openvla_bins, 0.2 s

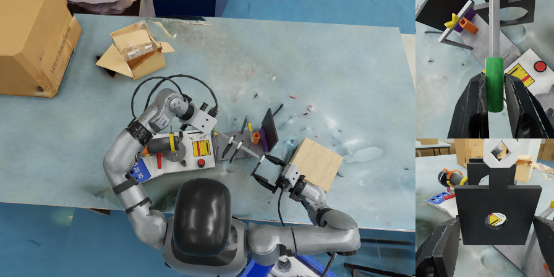R 166 86 826, -83 -49 26, 55 -77 32, 65. L 0 -38 807, 56 32 76, -52 85 2, 16. Camera 983, 2 -38 -92

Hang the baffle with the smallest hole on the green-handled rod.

123 125 129 128 128 128 80 128 128 128 128 128 128 0
